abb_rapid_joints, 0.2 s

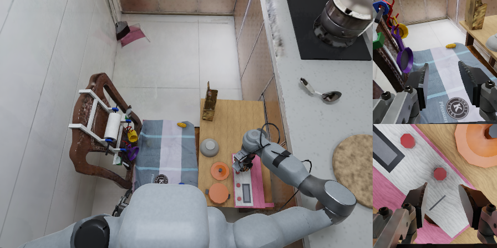R joints -4 24 -53 102 -15 7 -77, 340 -308 184, -12 -1 -99, 69 72 -9, 39. L joints 138 -20 -2 -136 -2 -30 -59, 181 195 329, 91 -19 -37, -20 -98 0, 34. Camera 28 -34 1420, 41 2 -91, 5 -100 1
T_ROB_R: MoveAbsJ [-4.0,24.4,-53.4,102.0,-15.2,7.4,-77.0], vmax, fine, tool0;
T_ROB_R: g_MoveTo 39.3;
T_ROB_L: MoveAbsJ [137.6,-20.2,-1.8,-135.6,-1.9,-29.6,-58.7], vmax, fine, tool0;
T_ROB_L: g_MoveTo 34.1;

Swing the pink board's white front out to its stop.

T_ROB_R: MoveAbsJ [-5.6,25.4,-54.5,100.5,-16.4,7.4,-75.2], vmax, fine, tool0;
T_ROB_R: g_MoveTo 40.1;
T_ROB_L: g_MoveTo 34.2;
